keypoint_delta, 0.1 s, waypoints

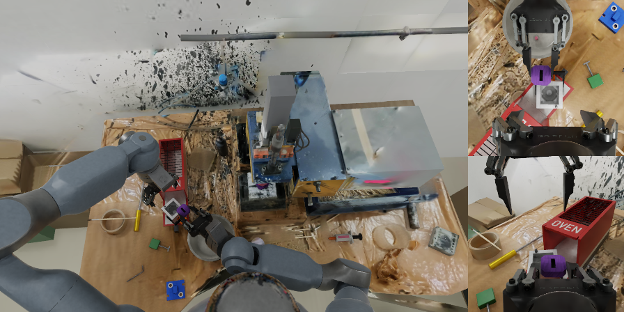R -169 1067 349, -63 49 61, 71 5 70, 39. L -228 1001 378, 2 100 -3, -70 -1 -72, 88. Camera 1187, 0 88 47, 100 -1 0

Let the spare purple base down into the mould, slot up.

R486504507528502528472498473 L500500500497500497505500502
